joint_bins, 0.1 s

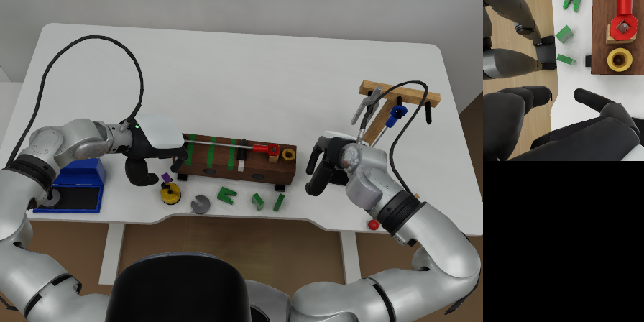R joints -36 -77 45 -19 14 50 35, 307 -216 134, -18 32 -93, 96 -14 -24, 27, tips -11 90 191, -11 133 194, -17 98 120, -37 101 116, -58 102 120. L joints -79 63 -91 22 4 -41 -25, 326 93 127, -9 -5 -99, 49 -87 0, 31, tips -6 81 198, -5 127 203, 5 92 125, 26 97 121, 46 100 126. Camera -22 -13 868, 45 -7 -89, -5 -100 5

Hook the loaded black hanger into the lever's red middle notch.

128 128 128 128 128 128 128 87 128 128 128 128 128 128 128 128 128 128 128 128 128 128 128 130 127 128 129 131 128 130 94 128 128 128 128 128 128 128 128 128 128 128 128 128 128 128
